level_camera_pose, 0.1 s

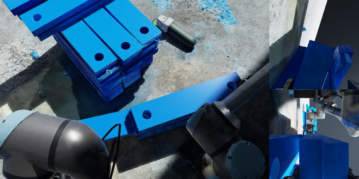R 461 918 433, -95 -4 -32, 4 -100 1, 69. L -321 953 193, -22 1 98, -29 -95 -5, 88. Camera 1100, 0 91 42, 100 0 0
R615730358405496468504400501069 L420738298478501598471405495088

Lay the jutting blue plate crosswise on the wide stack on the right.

R611729357405496468504400501028 L416738298478501598471405494088
